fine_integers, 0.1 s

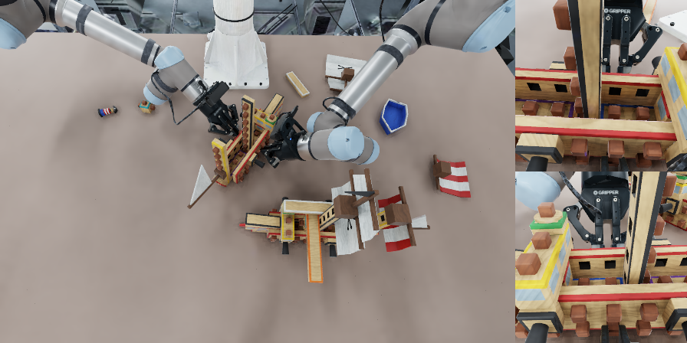R 349 -4 22, 46 64 -62, 81 -59 -1, 13. L 415 89 24, -38 -55 -75, -84 54 3, 13. Camera 803 7 704, -42 7 -91, 6 100 5
34906,-393,2220,-22467,-11341,-10765,1330,41501,8919,2363,11926,-21459,4158,1340

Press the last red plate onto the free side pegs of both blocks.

34880,-371,2213,-22468,-11342,-10763,0,41452,8711,2375,11756,-21537,4095,39
